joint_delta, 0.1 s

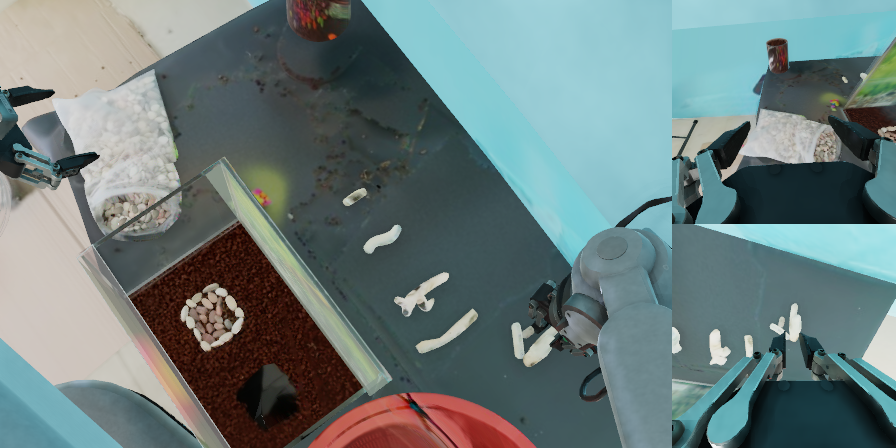R joints 4 42 -69 80 136 -39 47, 466 -270 61, -1 1 -100, -8 -100 -1, 22. L joints 121 -50 -42 -113 -33 -1 7, 299 335 137, 79 -20 -58, -25 -97 0, 100. Camera 145 -198 1096, 25 20 -95, 63 -78 0

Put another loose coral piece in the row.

R523497466499497504480499
